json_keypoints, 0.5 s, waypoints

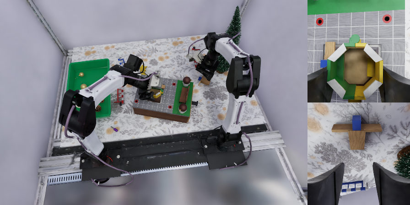R 385 -323 74, 3 4 -100, 82 -57 0, 52. L 275 6 131, -14 -78 -62, -95 29 -15, 67. Camera -167 44 881, 46 -3 -89, -11 -99 -2
{"right": {"points": [380.9, -328.5, 193.6, 354.9, -303.0, 73.7, 414.2, -343.7, 73.7]}, "left": {"points": [292.3, 99.5, 204.4, 234.4, 19.0, 124.1, 316.2, -6.1, 137.0]}}

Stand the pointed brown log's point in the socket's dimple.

{"right": {"points": [380.9, -328.6, 193.6, 355.1, -303.2, 73.7, 414.0, -343.8, 73.8]}, "left": {"points": [280.6, 104.2, 198.1, 245.7, 16.0, 121.0, 289.2, 2.2, 131.2]}}
